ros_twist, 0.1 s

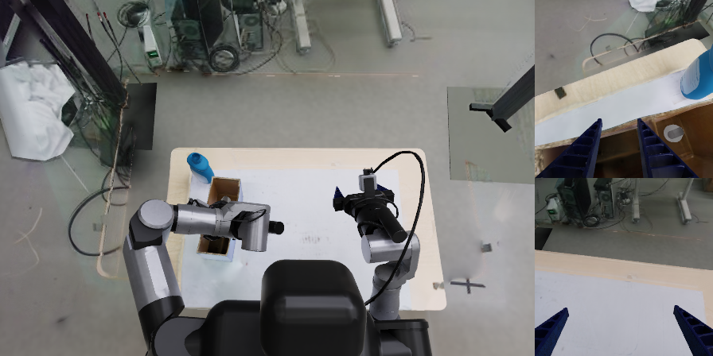R 434 -212 299, 79 14 -59, 16 -99 -1, 103. L 358 251 208, 28 66 -69, 92 -38 0, 38. Camera 57 31 1389, 35 1 -94, 1 -100 -1

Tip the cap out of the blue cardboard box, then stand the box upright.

right_twist: {linear: {x: 0.000, y: 0.000, z: 0.000}, angular: {x: 0.00, y: 0.00, z: 0.00}}
right_gripper: {position: 0.103}
left_twist: {linear: {x: -0.144, y: -0.020, z: -0.018}, angular: {x: 0.20, y: 0.00, z: 0.46}}
left_gripper: {position: 0.037}
